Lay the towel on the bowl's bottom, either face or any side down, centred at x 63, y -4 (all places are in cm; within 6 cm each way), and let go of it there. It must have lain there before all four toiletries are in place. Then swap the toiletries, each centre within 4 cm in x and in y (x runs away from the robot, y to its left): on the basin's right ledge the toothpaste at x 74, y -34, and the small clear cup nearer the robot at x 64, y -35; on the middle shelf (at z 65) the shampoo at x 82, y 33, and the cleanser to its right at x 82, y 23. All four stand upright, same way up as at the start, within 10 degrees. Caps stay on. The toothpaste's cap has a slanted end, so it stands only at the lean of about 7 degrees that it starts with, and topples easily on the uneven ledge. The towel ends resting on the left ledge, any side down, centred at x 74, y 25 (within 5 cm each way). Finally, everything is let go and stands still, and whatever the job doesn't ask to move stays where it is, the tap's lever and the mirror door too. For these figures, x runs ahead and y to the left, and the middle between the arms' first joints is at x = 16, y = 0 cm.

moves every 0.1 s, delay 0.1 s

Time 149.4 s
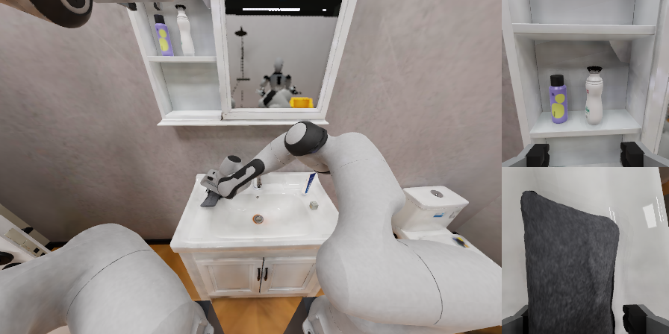C533 R446656412452588504414452518059e550552356 L432467392503526597600500497055e416504241

R523443478
R522442473
R519441468
R517440464
R515448467499503499500
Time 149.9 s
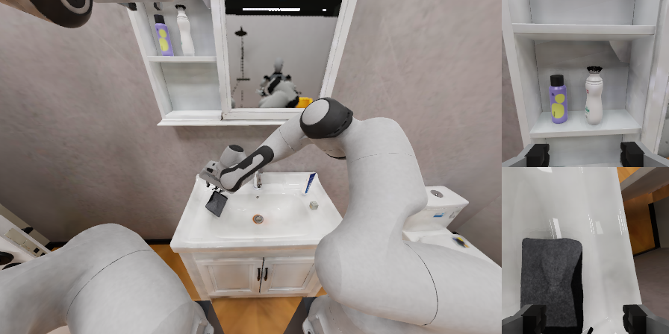C533 R450637404452588505414452517059e557536351 L432467392503526597600500497055e416504241

R515457472499503499500
R514472483498503499500
R513484492498504500500
R511491498497504501500
R509494501497504501500
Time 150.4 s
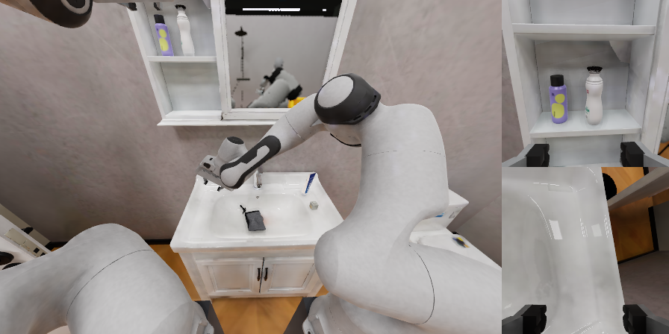C533 R451626395453588506413453516059e560525345 L432467392503526597600500497055e416504241

R508494502497504501500
R507494502497504501500
R507493502497504501500
R507493502497504501500
R507493502498504501500
R507493502498504501500
R507493502498504501500
R507493502498504501500
R507493502498504501500
R506493502498503501500
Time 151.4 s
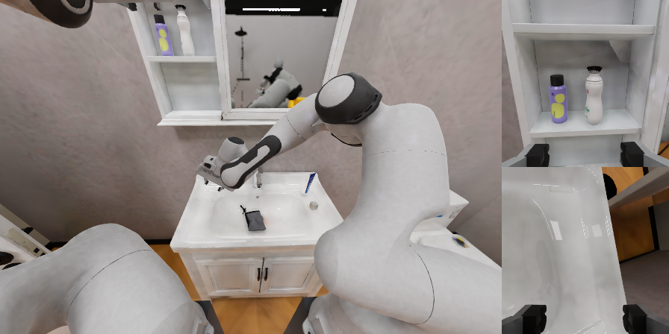C533 R452626395453588505413453518059e561524345 L432467392503526597600500497055e416504241

R505494501
R503496500
hold
hold
hold
